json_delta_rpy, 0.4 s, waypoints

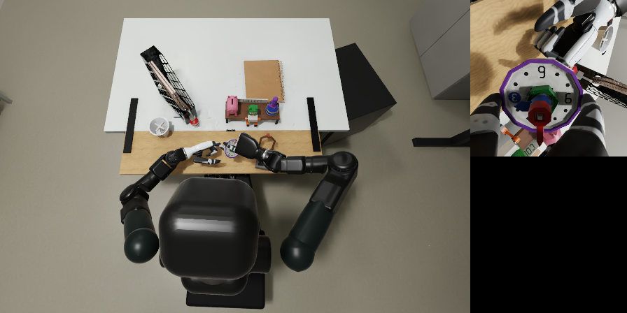R 407 -15 158, 45 58 -68, 15 70 70, 79, tips 13 14 207, 18 109 203, -3 55 138, -25 64 135, -47 75 136. L 386 26 91, -34 -93 9, 92 -35 -16, 49, tips 6 40 185, 15 140 186, 25 88 133, 47 96 126, 69 107 120. Camera 31 -35 1120, 32 0 -95, 4 -100 1

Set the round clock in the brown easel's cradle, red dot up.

{"right": {"position": {"x": 3.0, "y": -69.9, "z": -30.0}, "rotation": {"roll": -16.8, "pitch": -19.5, "yaw": -8.1}, "grip": 0.35, "index": {"index_x": 0.0, "index_y": -0.1, "index_z": 0.0}}, "left": {"position": {"x": -1.4, "y": 0.0, "z": -1.5}, "rotation": {"roll": 0.1, "pitch": -0.1, "yaw": 0.2}, "grip": 0.59, "thumb": {"thumb_x": 0.0, "thumb_y": 0.1, "thumb_z": 0.1}, "index": {"index_x": 0.1, "index_y": -0.6, "index_z": 0.0}}}
